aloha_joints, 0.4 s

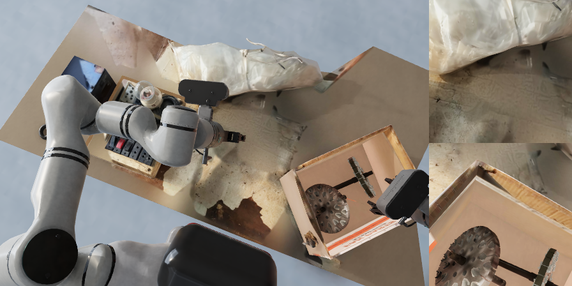R joints 21 66 -79 -102 -104 -100 130, 345 -336 232, 30 14 -94, 92 -29 25, 64. L joints -66 -87 115 111 118 99 -274, 351 64 228, 34 -16 -92, 14 -97 22, 63. Camera 124 11 973, 26 10 -96, 35 -94 0
[-1.159, -1.513, 2.007, 1.937, 2.057, 1.732, -4.778, 0.98, 0.374, 1.147, -1.385, -1.787, -1.814, -1.743, 2.266, 1.00]

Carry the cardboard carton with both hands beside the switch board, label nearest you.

[-1.292, -1.674, 2.050, 1.788, 2.172, 1.699, -4.755, 1.00, 0.435, 1.092, -1.450, -1.726, -1.817, -1.804, 2.172, 1.00]
